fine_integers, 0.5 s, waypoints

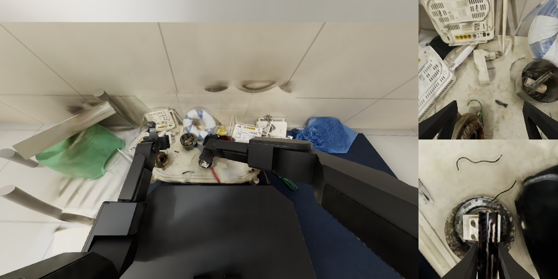R 484 43 85, 8 16 -98, 88 -48 -1, 19. L 544 287 200, 70 6 -71, 8 -100 -1, 69. Base. Camera 219 23 749, 51 1 -86, 0 -100 0
48429,4266,8483,-26130,-15396,-2380,1923,54353,28704,19971,-28713,-1126,-11772,6940,0,0,0

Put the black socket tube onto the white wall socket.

48860,3890,8653,-26215,-15541,-2434,0,54380,28699,19995,-28711,-1104,-11777,6959,0,0,1
